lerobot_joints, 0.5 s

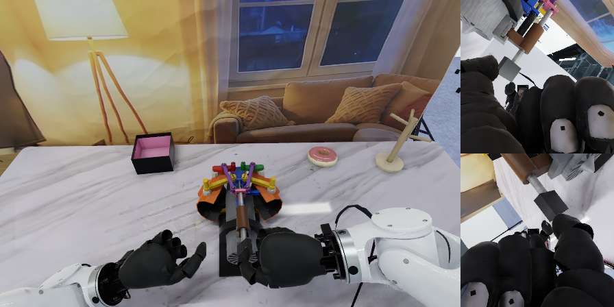R joints -77 -26 48 -119 -109 -27 -40, 318 -56 214, 48 42 -77, 3 -88 -47, 24, tips -55 -113 190, -44 -146 200, -50 -116 104, -25 -109 113, -14 -106 108. L joints 65 -33 -13 -91 85 22 69, 333 68 187, 44 -81 -40, 2 -43 90, 46, tips -29 109 212, -15 158 214, -23 116 122, -2 109 119, 11 106 111. Camera 88 -19 703, 71 2 -70, 1 -100 -2
{"right_j1.pos": -76.8, "right_j2.pos": -26.0, "right_j3.pos": 48.0, "right_j4.pos": -119.0, "right_j5.pos": -108.9, "right_j6.pos": -26.6, "right_j7.pos": -40.3, "right_grip.pos": 26, "right_thumb_x.pos": -54.8, "right_thumb_y.pos": -113.2, "right_thumb_z.pos": 189.7, "right_index_x.pos": -44.0, "right_index_y.pos": -146.3, "right_index_z.pos": 199.8, "right_middle_x.pos": -49.8, "right_middle_y.pos": -115.8, "right_middle_z.pos": 103.7, "right_ring_x.pos": -25.4, "right_ring_y.pos": -108.6, "right_ring_z.pos": 112.9, "right_little_x.pos": -14.0, "right_little_y.pos": -106.4, "right_little_z.pos": 107.5, "left_j1.pos": 65.0, "left_j2.pos": -33.0, "left_j3.pos": -13.3, "left_j4.pos": -90.6, "left_j5.pos": 84.9, "left_j6.pos": 22.3, "left_j7.pos": 69.0, "left_grip.pos": 49, "left_thumb_x.pos": -29.3, "left_thumb_y.pos": 109.1, "left_thumb_z.pos": 211.6, "left_index_x.pos": -15.3, "left_index_y.pos": 158.1, "left_index_z.pos": 214.5, "left_middle_x.pos": -23.3, "left_middle_y.pos": 116.2, "left_middle_z.pos": 121.6, "left_ring_x.pos": -2.4, "left_ring_y.pos": 109.3, "left_ring_z.pos": 119.1, "left_little_x.pos": 11.2, "left_little_y.pos": 105.9, "left_little_z.pos": 111.2}

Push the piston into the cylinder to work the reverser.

{"right_j1.pos": -76.2, "right_j2.pos": -30.3, "right_j3.pos": 46.3, "right_j4.pos": -113.9, "right_j5.pos": -112.1, "right_j6.pos": -24.7, "right_j7.pos": -43.3, "right_grip.pos": 29, "right_thumb_x.pos": -54.2, "right_thumb_y.pos": -113.5, "right_thumb_z.pos": 189.6, "right_index_x.pos": -43.7, "right_index_y.pos": -145.8, "right_index_z.pos": 199.5, "right_middle_x.pos": -49.8, "right_middle_y.pos": -115.8, "right_middle_z.pos": 103.7, "right_ring_x.pos": -25.4, "right_ring_y.pos": -108.7, "right_ring_z.pos": 112.8, "right_little_x.pos": -14.0, "right_little_y.pos": -106.4, "right_little_z.pos": 107.5, "left_j1.pos": 65.1, "left_j2.pos": -32.8, "left_j3.pos": -13.3, "left_j4.pos": -90.5, "left_j5.pos": 85.0, "left_j6.pos": 22.5, "left_j7.pos": 69.1, "left_grip.pos": 51, "left_thumb_x.pos": -29.1, "left_thumb_y.pos": 109.2, "left_thumb_z.pos": 211.6, "left_index_x.pos": -15.2, "left_index_y.pos": 157.9, "left_index_z.pos": 214.4, "left_middle_x.pos": -23.3, "left_middle_y.pos": 116.2, "left_middle_z.pos": 121.6, "left_ring_x.pos": -2.4, "left_ring_y.pos": 109.3, "left_ring_z.pos": 119.1, "left_little_x.pos": 11.3, "left_little_y.pos": 105.9, "left_little_z.pos": 111.3}
